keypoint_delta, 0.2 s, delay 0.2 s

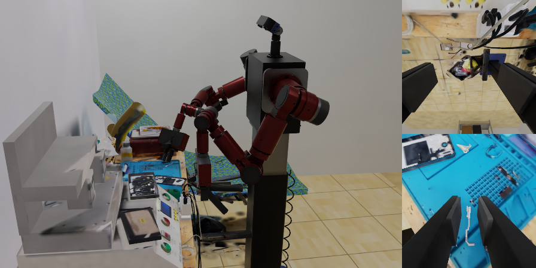R -175 818 1876, -32 82 -47, -83 0 56, 20. L 8 725 1355, 1 100 2, -9 -2 100, 78. Camera 864, 0 34 94, 100 0 0

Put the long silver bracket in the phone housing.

R500515501503501497496501502
